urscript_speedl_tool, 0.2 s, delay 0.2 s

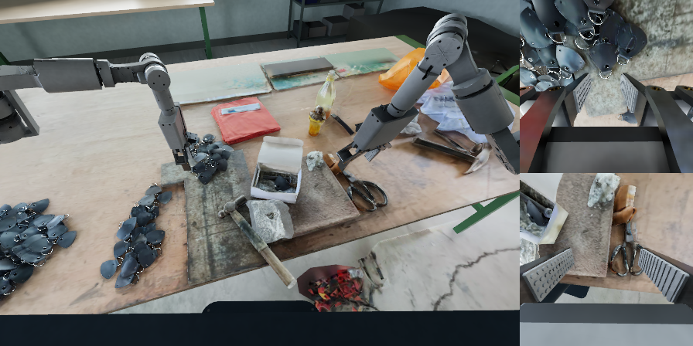R 262 467 424, -7 98 16, 92 0 38, 81. L -245 557 514, 0 100 0, 9 0 -100, 43. Base. Head 0 50. Camera 621, 0 77 64, 100 0 0

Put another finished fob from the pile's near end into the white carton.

speedl(in_tool([0.000, 0.000, 0.000, 0.00, 0.00, 0.00]), a=5) # right
rq_move(0) # right
speedl(in_tool([-0.001, 0.004, 0.005, 0.00, 0.00, 0.00]), a=5) # left
rq_move(118) # left
set_base([0.000, 0.000, 0.00])
set_head([0.00, 0.00])
